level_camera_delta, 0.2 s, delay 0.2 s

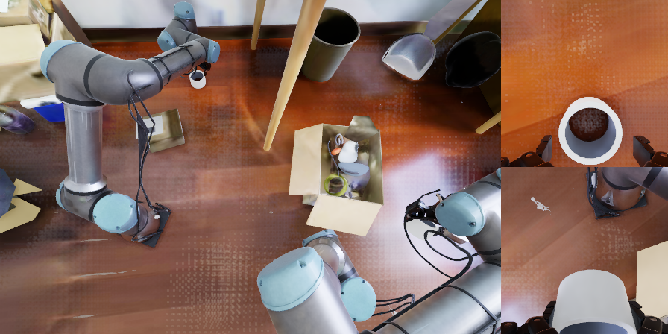R 564 710 105, 2 99 -13, -86 9 51, 76. L -213 912 868, 0 100 0, -97 0 24, 88. Camera 976, 5 92 38, 100 -6 0

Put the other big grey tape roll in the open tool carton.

R500500500500500500460 L500532495500500500500
